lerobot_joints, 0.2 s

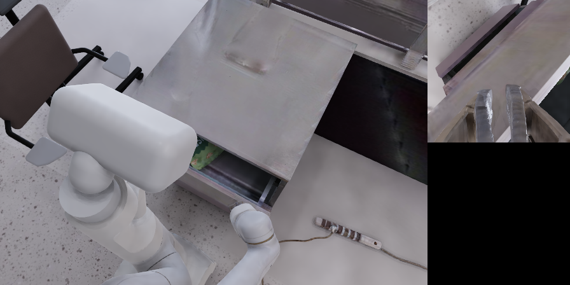R joints -25 -11 25 140 -127 -38 -2, 239 -188 -132, 35 41 -84, 50 68 54, 14. Camera -32 -256 970, 37 20 -91, 48 -88 0
{"j1.pos": -25.4, "j2.pos": -11.0, "j3.pos": 25.5, "j4.pos": 139.9, "j5.pos": -127.2, "j6.pos": -37.7, "j7.pos": -1.5, "grip.pos": 8}

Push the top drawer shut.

{"j1.pos": -24.2, "j2.pos": -9.2, "j3.pos": 26.9, "j4.pos": 139.3, "j5.pos": -122.6, "j6.pos": -32.1, "j7.pos": 0.4, "grip.pos": 8}
